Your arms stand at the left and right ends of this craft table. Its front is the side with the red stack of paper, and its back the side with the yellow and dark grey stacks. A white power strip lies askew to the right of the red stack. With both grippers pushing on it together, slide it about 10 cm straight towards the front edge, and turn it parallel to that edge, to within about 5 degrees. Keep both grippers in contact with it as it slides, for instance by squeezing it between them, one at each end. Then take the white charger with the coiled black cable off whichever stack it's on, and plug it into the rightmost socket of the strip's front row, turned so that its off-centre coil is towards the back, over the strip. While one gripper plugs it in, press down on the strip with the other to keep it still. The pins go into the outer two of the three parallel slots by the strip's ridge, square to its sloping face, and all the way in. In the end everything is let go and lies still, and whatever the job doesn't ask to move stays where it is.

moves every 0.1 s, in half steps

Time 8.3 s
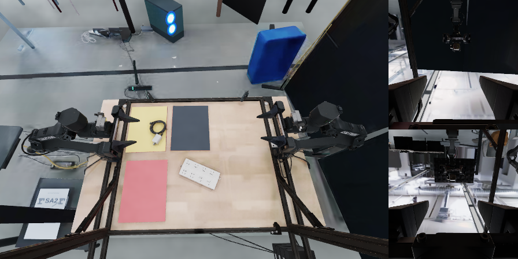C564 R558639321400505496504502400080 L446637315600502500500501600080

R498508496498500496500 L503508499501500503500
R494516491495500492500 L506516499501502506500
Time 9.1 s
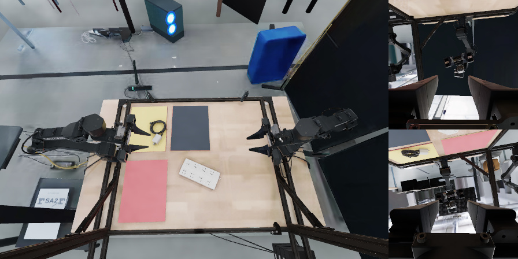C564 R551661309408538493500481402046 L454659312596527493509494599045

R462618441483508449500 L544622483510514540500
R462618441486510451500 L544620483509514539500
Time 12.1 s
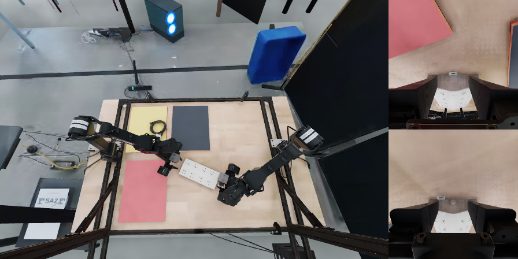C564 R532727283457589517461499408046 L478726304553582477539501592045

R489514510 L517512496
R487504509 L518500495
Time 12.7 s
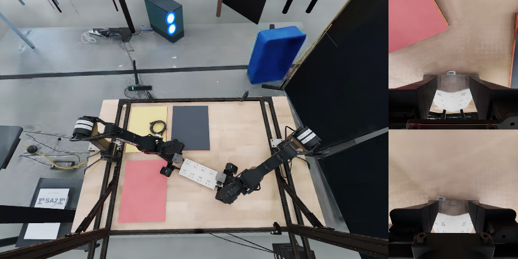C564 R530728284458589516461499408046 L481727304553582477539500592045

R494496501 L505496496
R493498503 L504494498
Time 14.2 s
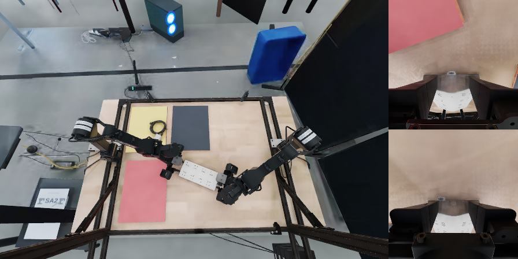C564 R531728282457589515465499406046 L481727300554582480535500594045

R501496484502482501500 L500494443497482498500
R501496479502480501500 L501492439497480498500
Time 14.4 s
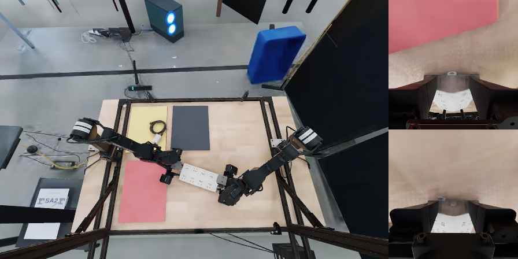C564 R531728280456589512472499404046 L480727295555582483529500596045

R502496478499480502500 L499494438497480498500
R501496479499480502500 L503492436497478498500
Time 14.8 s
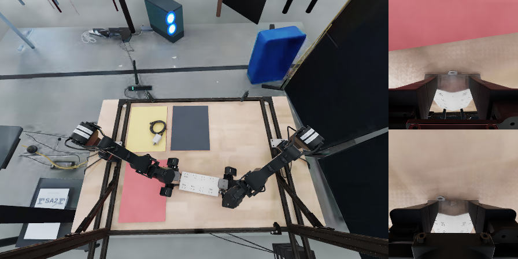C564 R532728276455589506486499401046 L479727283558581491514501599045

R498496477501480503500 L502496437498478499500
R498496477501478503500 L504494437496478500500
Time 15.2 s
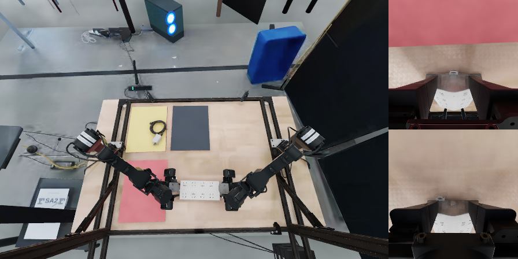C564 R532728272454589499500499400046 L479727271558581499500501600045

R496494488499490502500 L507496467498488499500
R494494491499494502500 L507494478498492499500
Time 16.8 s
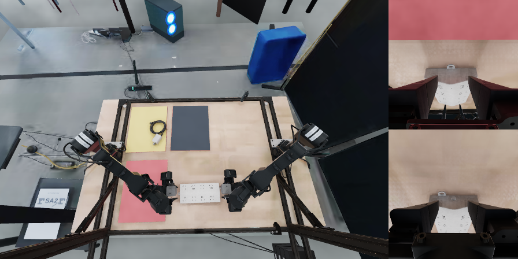C564 R534723271452588496505498400046 L476721269557582503494500600045

R500456512489502517474 L463440555500484523517
R489454514482504524474 L458438578499478532517
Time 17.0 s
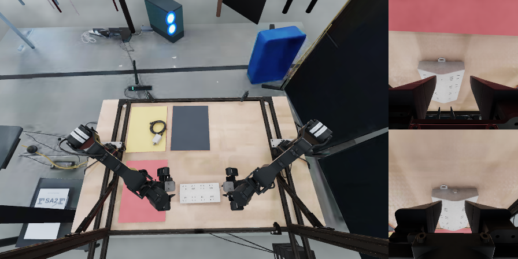C564 R534719272446584493504494400029 L473715275549587507488499599055

R477470518477504537484 L450448606494468543511
R467482522472506544500 L442460622491462551500
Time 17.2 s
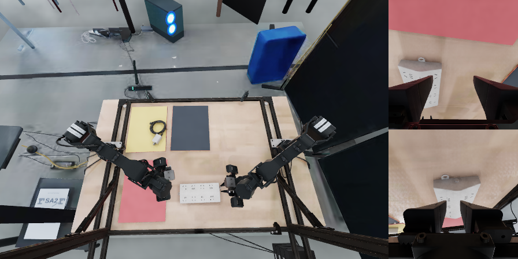C564 R531716274435575487504486401021 L468710286534594510476498597061

R470502521474506541500 L441472628482458550500
R472508518477506537500 L442484626476456549500
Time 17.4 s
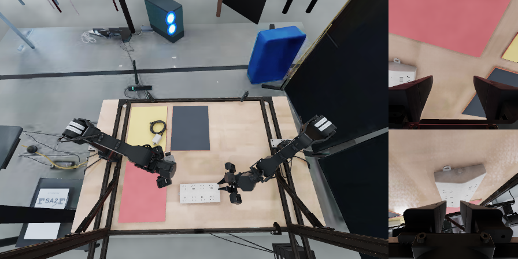C564 R528716276427566483504480402021 L463708296519598509465498594061

R483520513484502525500 L443498625468454546500
R487520509489502517500 L443504625462450542500
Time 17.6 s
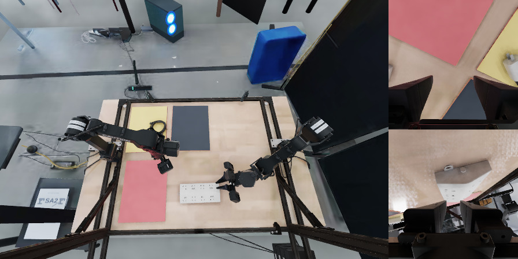C564 R526718277420556480505473404021 L457707312499600497446502584061

R494518506496502507500 L441518624456448536500
R499512502 L441526621455446531500
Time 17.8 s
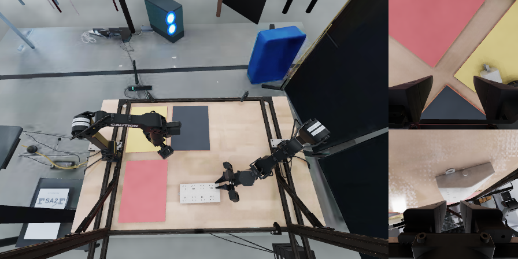C564 R525720278418554480505472404021 L451709324489598481430506572061

R502508501 L450530606458450521500
R501504498 L458530589462456516500
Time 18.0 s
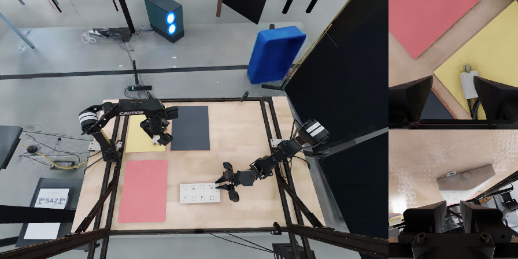C564 R525720278419554480505472404021 L446712335487593466419510557061

L472524560472470511500
L483516542482480505500
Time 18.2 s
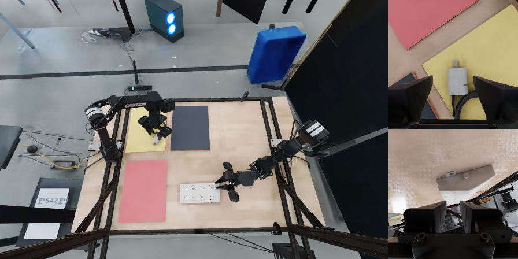C564 R525721278419554480505472404021 L444715341488589456413512548061

L494508517492492502500
L497502505
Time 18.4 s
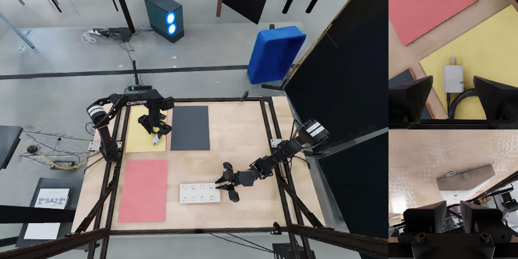C564 R525721278419554480505472404021 L443715342489588454412512545061

hold
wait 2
L501508498
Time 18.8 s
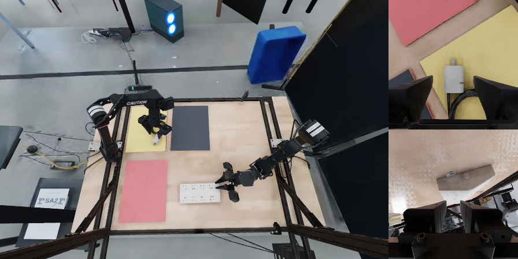C564 R525721277419554480505472404021 L443715342488588454412512545061

L500518500
L503532499
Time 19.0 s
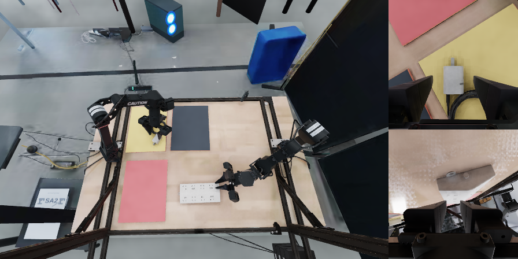C564 R525721278419554480505472404021 L443718342488588454412512545061

L503540499
L501542498
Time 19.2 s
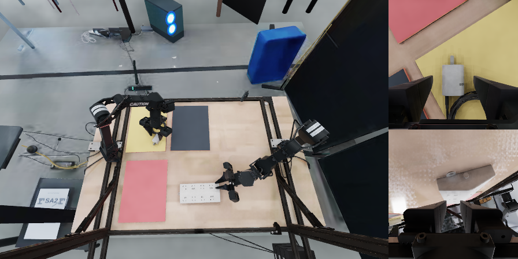C564 R525721278419554480505472404021 L443722342489588454412512546061

L500540500
L500530500
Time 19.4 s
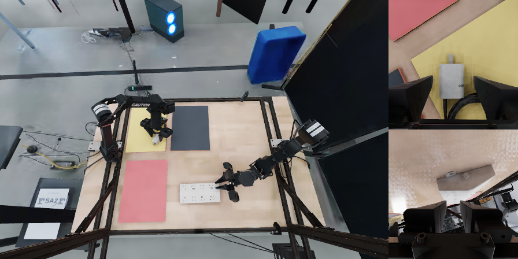C564 R525721277419554480505472404021 L443725342489588454412512546061

L500520500
L500510500
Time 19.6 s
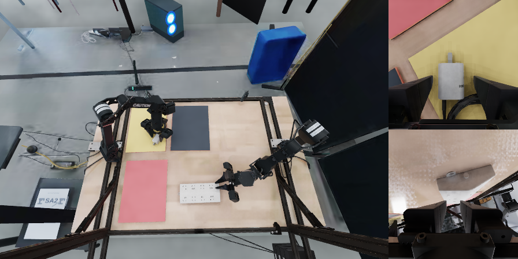C564 R525721277419554480505472404021 L443727342488588454412512546061

L498504499
L500502500501500498460
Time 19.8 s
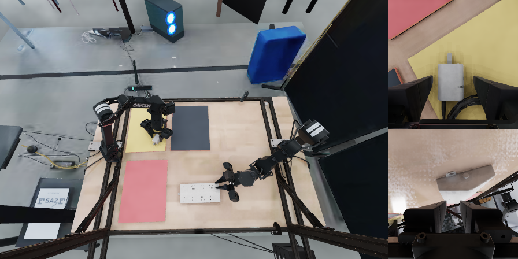C564 R525721277419554480505472404021 L443727342488588454412512546056

L500500500501500498460
L500500500500500500460
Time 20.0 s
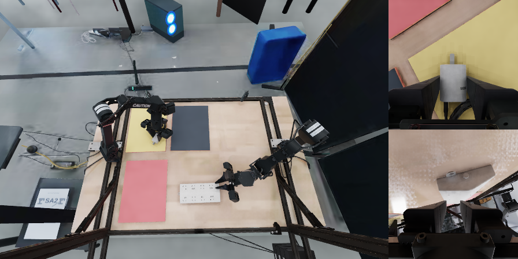C564 R525721277419554480505472404021 L443727342489588454412513546036

L500502500499500502465
L500500500500500500464
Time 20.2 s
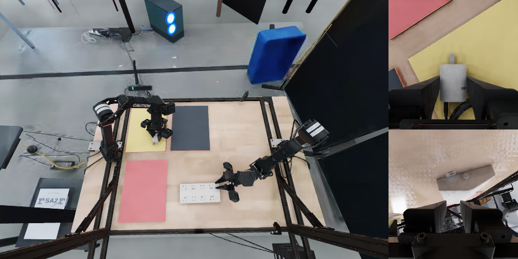C564 R525721277419554480505472404021 L443727342489588454412513546036

L500500500500502500464
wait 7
L500492500
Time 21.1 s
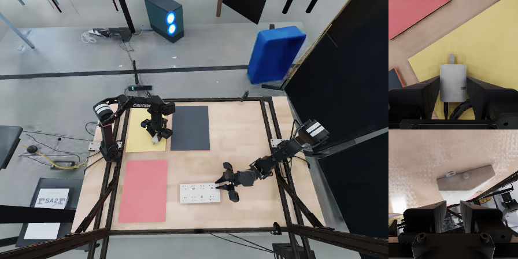C564 R525721277419554480505472404021 L443727342488588454412513546036

L500482500
L506464494504502498490
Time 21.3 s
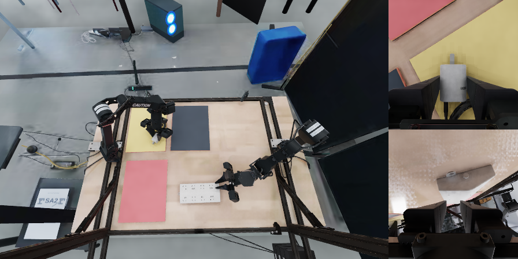C564 R525721277419554480505472404021 L443725342488588454412513546036

L509452489507506497490
L528442470515516491490
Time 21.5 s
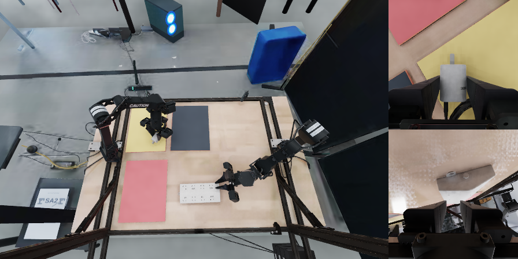C564 R525721277419554480505472404021 L445720340488590457414513550036

L543440454525524487490
L568446429535536477490
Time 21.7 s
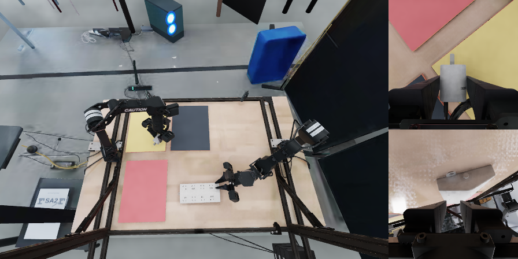C564 R525721277419554480505472404021 L450714334489594467420512559036

L585454417544544471490
L594460408547546466490
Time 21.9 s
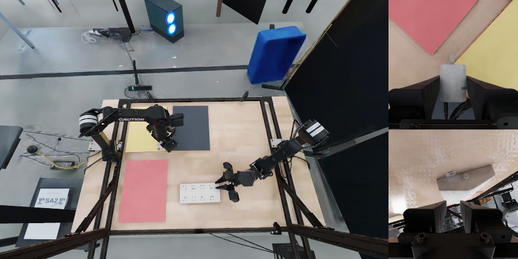C564 R525721277419554480505472404021 L456710328493598479429510570036

L597462405548546462490
L596466404544542459490
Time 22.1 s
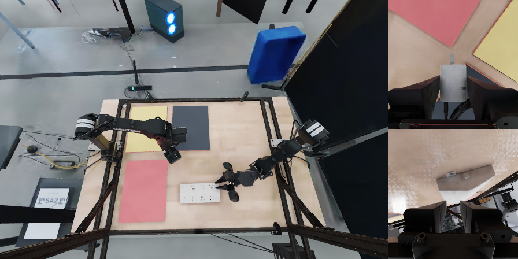C564 R525721277419554480505472404021 L468706316507600500447504584036

L598470401539540456490
R500504500 L598474404537536452490
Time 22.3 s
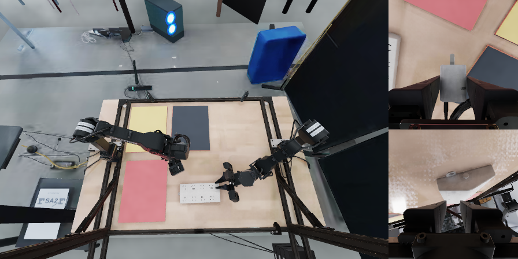C564 R525721277419554480505472404021 L478704306523597511459500591036

R500506500 L595478401534534450490
R501514503 L595482401527532449490
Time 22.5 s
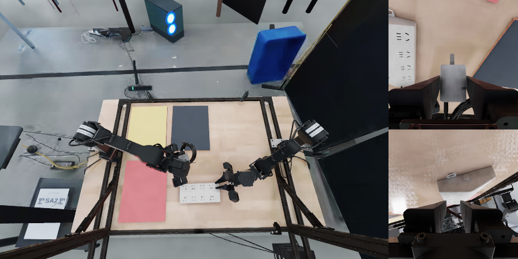C564 R525721277419554480505472404021 L485702298537591516468496595036

R501518503 L595486401523530448490
R503522502502500497500 L596490400519526448490
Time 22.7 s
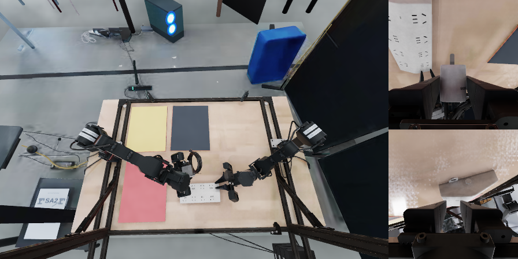C564 R525723278419554480505472404021 L497701286559579518480493598036

R505522503 L595494401515524446490
R510522504503500495500 L589500407509520449490
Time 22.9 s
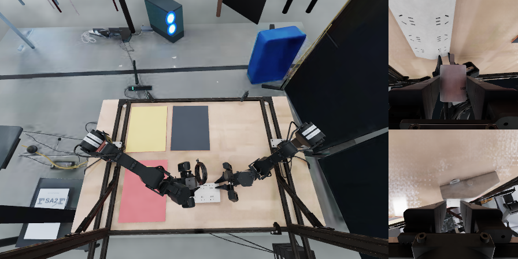C564 R525724278418554480505472404020 L506701275574566515487491599036

R513524506504498493500 L585504414505518451490
R511520505504498493500 L569520432500514462490
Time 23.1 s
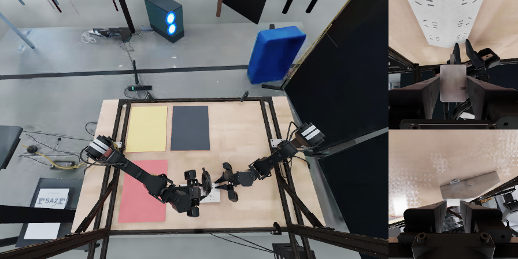C564 R525724278418553480505472404020 L514702267584554511492492599036

R511522505504498493500 L555530447498510470490
R510518504503500495500 L535536475499506483490
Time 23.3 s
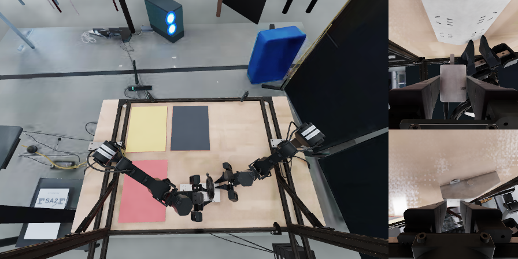C564 R525724278418554480505472404020 L519706263588546508495493600036

R510516504503500495500 L518538490500502493490
R508514503503498495500 L508528498
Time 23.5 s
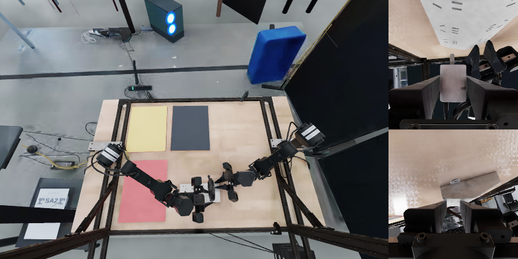C564 R525724278418553481505472404020 L520710262589545507496493600036

R510516504502498494500 L503522502
R510516504503500495500 L502508501
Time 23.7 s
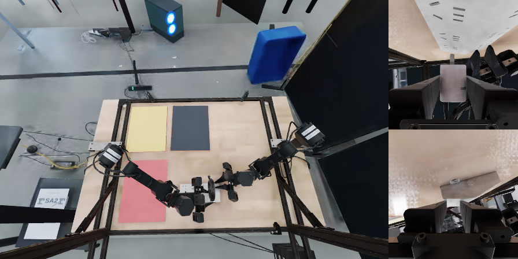C564 R525724278418554480505472404020 L521711262589545507495493600036

R510516504503500495500
R508514503503498495500
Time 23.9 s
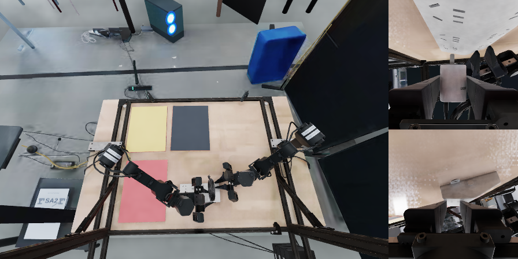C564 R525724278418554481505473404020 L521712262589545507495493600036

R508514503502498494500
R508514503
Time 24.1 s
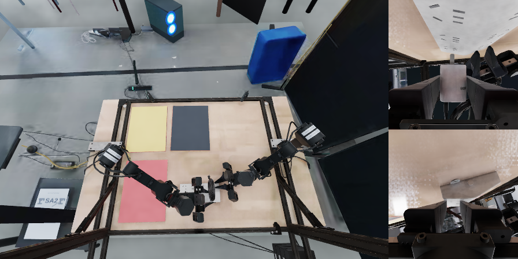C564 R525724278418554480505472404020 L521712262589545507495493600036

R509516501
R510516504
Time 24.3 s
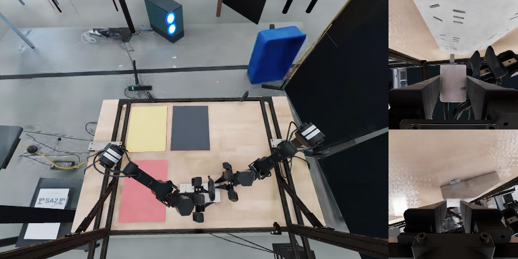C564 R525724278418554480505472404020 L521712262589545507495493600036

R510516504
R508516503
R509514501
R510514504
R510516504
R510516504
R508514503
R508514503 L503508502
R508516503 L506516506501502498490
